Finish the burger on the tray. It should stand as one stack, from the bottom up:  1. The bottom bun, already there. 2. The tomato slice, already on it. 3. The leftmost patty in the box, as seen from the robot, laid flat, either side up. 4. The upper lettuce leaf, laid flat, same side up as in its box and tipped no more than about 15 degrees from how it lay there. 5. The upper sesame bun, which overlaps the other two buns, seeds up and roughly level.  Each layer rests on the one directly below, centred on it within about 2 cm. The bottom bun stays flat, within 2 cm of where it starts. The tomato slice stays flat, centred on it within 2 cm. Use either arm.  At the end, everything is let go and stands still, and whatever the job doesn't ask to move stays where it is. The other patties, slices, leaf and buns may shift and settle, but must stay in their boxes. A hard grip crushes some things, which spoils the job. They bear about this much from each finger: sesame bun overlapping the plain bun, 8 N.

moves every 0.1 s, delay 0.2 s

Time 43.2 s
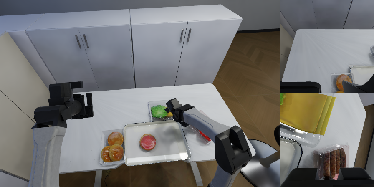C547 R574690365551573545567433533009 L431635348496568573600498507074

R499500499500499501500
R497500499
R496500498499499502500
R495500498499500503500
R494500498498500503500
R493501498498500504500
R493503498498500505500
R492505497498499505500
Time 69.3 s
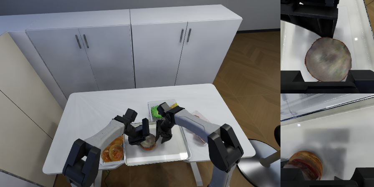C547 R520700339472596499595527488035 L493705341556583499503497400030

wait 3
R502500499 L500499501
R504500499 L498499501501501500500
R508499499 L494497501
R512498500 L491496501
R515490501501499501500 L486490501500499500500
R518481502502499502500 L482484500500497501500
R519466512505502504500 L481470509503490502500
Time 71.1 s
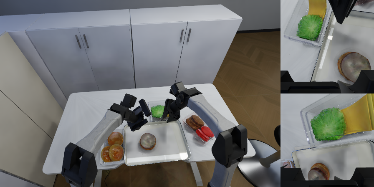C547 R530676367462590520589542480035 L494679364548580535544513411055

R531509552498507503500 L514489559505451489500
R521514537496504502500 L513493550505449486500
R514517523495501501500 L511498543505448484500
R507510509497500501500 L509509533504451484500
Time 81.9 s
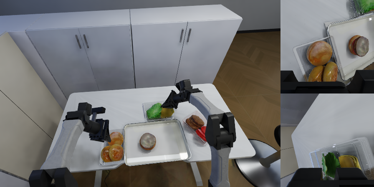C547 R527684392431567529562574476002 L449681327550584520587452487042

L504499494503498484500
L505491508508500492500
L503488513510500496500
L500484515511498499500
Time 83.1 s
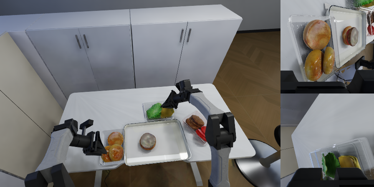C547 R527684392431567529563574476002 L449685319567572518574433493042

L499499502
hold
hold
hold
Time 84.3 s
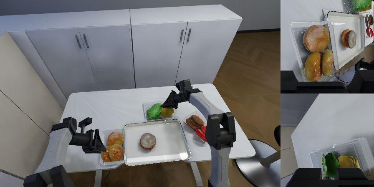C547 R527684392432567529563574476017 L449683320567571520574433492042

R494503504
R493505505
R491506504
R490508504
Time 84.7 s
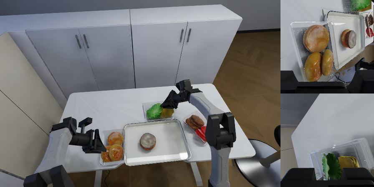C547 R527684393432567530562574476014 L449683320567571520574433492042

R490509503
R491510503
R493511503
R494511503
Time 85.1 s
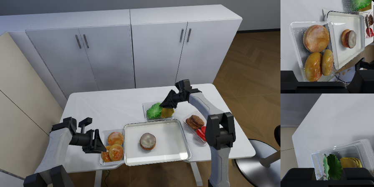C547 R526684393432566531562575477014 L449683320567571520574433492042

R493511503
R493510503
R493510503498499500486
R494509503498499500486
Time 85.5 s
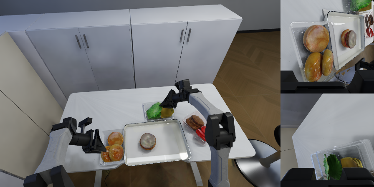C547 R525684393432566531562575477014 L449683320567571520574433492042

R495508504
R495508504
R495508504
R496507502
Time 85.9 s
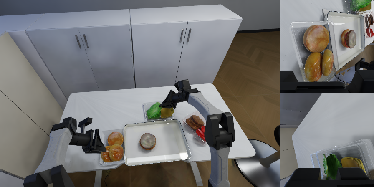C547 R525684394432566530562575477004 L449683320567571520574433492042

R498506500
R499504499
R499503499
R499502499
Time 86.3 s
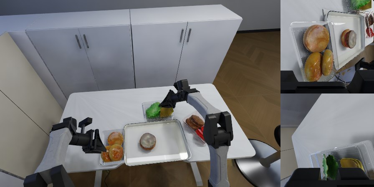C547 R524685394432567530562575477004 L449683320567571520574433492042

R499502499
R499502498
R500502498
R500502498
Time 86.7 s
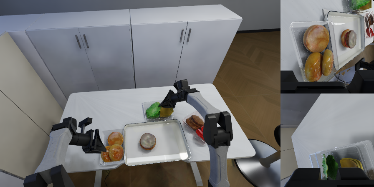C547 R524685394432567529562575476004 L449683320567572520574433493042

R500502499
R500502498
R500502499
R500501499
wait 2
R500500498
R500498498499500501496
R501494496499499503496
R501490495499499506496
R504485493499499509496
R507481493500500512496
R510475495502501514496
R513469497504502514496
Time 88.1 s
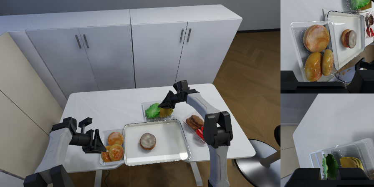C547 R523686393427563527559577476004 L449683320567572520574433492042

R513465499507502512496
R512462502509502510496
R510462502508502507496
R509465501507502505496
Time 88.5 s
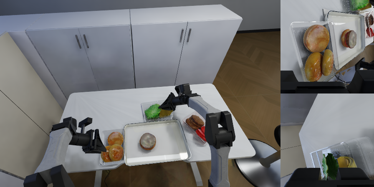C547 R524686393422555528550583476004 L449683320567572520574433492042

R509468501506502504496
R510470501506502503496
R510471501506502503496
R510471502507502503496
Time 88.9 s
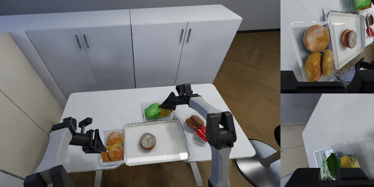C547 R524685392421554528549584477004 L449683320567572520574433492042

R508473502506501503496
R505481501504500502496
R501492500
hold
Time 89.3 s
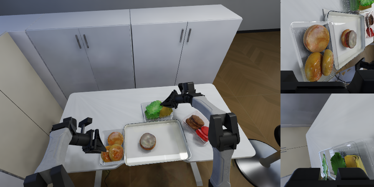C547 R526678393420550533546587481004 L449683320567572520574433492042

hold
hold
R499498498499503500496
R499496495497506500496
R498492483497509501496
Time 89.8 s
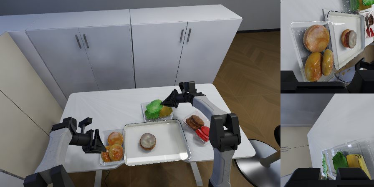C547 R526677393419550532546587481004 L449683320567572520574433492042

R496488473497512501496
R494488461497513503496
R489490454498513504496
R487498450496512505496
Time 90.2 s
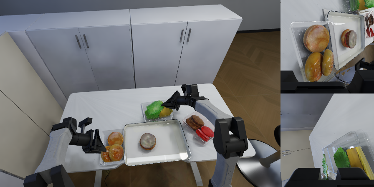C547 R527673385421547541541588478004 L449683320567572520574433492042

R489504451495512506496
R493509452495512507500
R495511452494511507500
R497512452495509507500
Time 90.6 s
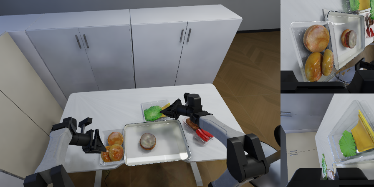C547 R522670368422539549532592477002 L449683320567572520574433492042

R498513452496508507499
R499517453497505506499
R500520454497503504499
R500524461495501502499
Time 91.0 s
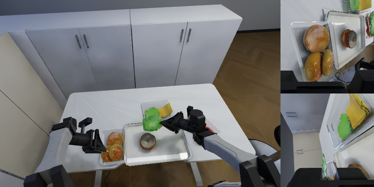C547 R521671350421531553522595477002 L449683320567572520574433492042

R499526467495500500499
R498523479495500498499
R498521486495500497499
R499515494496501498499
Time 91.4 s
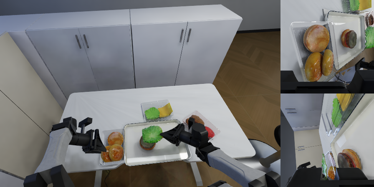C547 R520677338420531551520594474002 L449683320567572520574433492042

R500513496497501498499
R500511497497501498499
R499510498498501498499
R499509498
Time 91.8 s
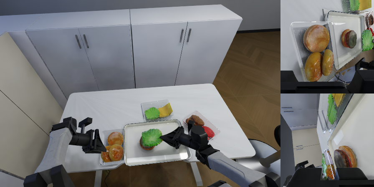C547 R520679337420532550521594473002 L449683320567572520574433492042

R499509498
R500508498
R500506499
R500504500
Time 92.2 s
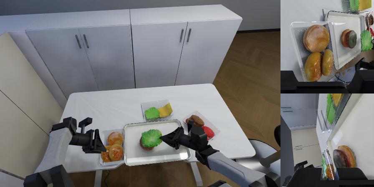C547 R520680336420533550521594472002 L449683320567572520574433492042

R500503500
R500502500
R500502500
R500502500
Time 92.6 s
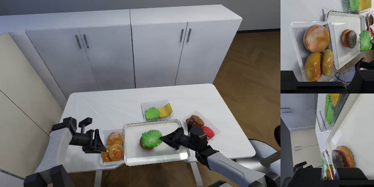C547 R520680336421534551522593472002 L449683320567572520574433492042

hold
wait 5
R497504502499500500499
R495508504498501500499
R490516506
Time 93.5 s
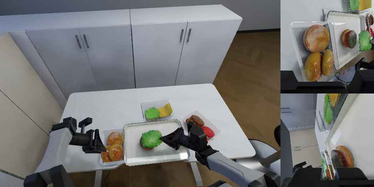C547 R520681337421535550522593471002 L449683320567572520574433492042

R486520508499501499499
R488518510500501496499
R490511512502502495499
R491490518503503491499
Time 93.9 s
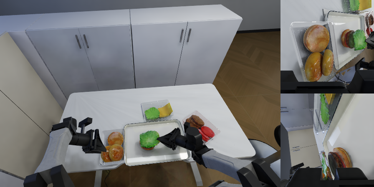C547 R516689338421538548524592468002 L449683320567572520574433492042

R489477522502503486499
R491474521499502481514
R494478518497502477508
R498485512495500477521
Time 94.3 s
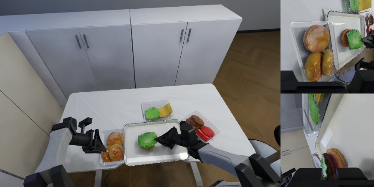C547 R513689340428554543537583458003 L449683320567572520574433492042

R499486510495499479511
R505490503497498485518
R510492497499497490509
R518484492502497496505
